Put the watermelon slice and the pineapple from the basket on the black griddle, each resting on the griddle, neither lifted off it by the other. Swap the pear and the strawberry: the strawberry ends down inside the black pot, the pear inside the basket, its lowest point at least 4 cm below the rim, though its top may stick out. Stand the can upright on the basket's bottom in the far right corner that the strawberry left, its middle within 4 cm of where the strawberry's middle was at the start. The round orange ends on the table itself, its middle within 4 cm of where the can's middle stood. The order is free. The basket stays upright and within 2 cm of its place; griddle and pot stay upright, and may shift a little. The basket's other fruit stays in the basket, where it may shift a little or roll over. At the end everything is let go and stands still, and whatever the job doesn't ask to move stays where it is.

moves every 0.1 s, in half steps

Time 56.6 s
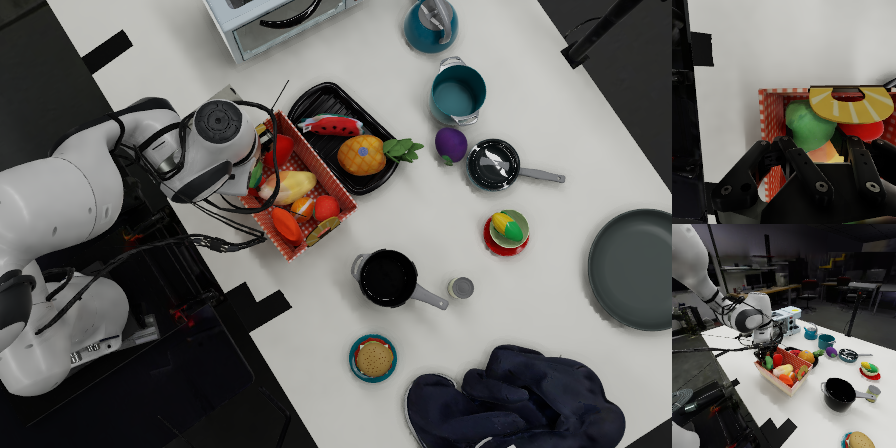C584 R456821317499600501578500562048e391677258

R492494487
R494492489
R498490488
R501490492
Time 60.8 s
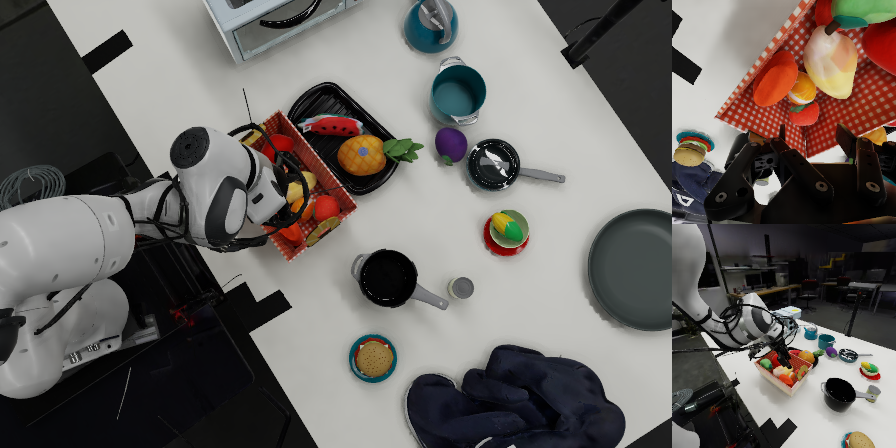C584 R483813298541591490517503598063e391677253

R511514504503484493500
R507512507505488495500
R502512510508492499500
R496508513508496501500
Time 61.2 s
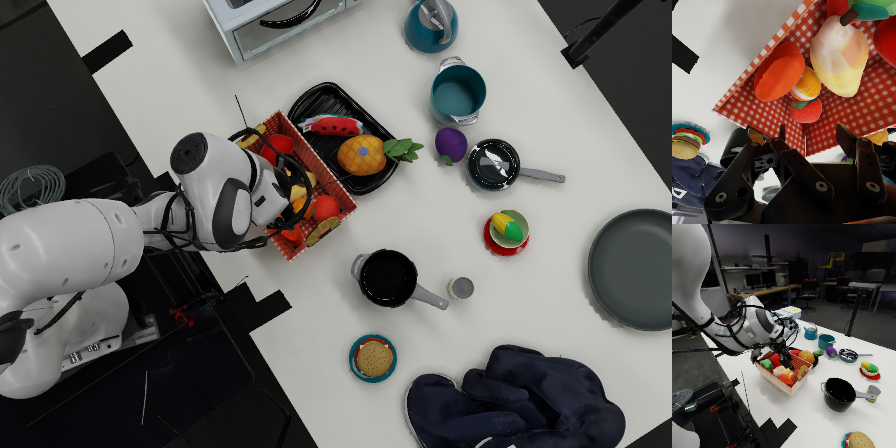C584 R485814297544589491513504599063e393677253

R494506513508496501500
R492504514508496501500
R492504514508496501500
R492504510507498503500
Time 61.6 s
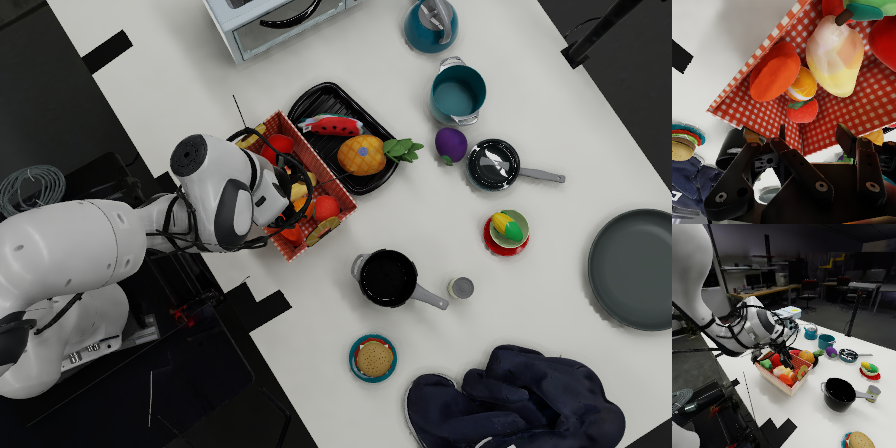C584 R485814298544590494512501599063e394677253

R492504503
R492502501
R492502499
R492500499
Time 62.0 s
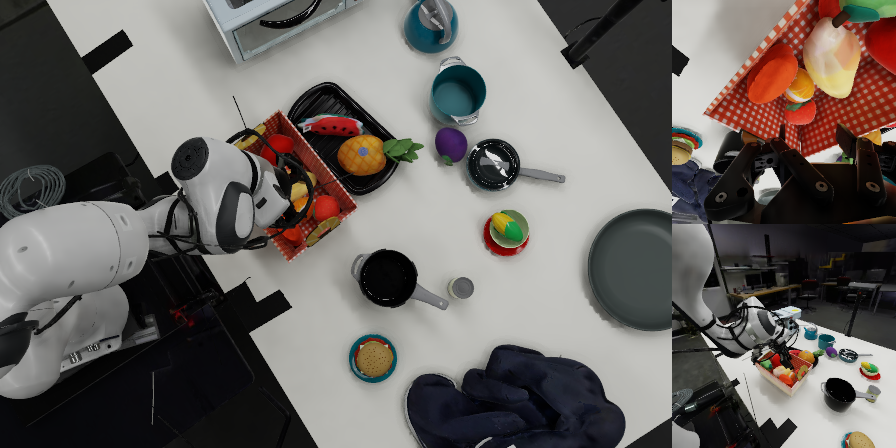C584 R485815299544590495512500599063e394677253

R494500499
R496498499
R498498498
R498496498
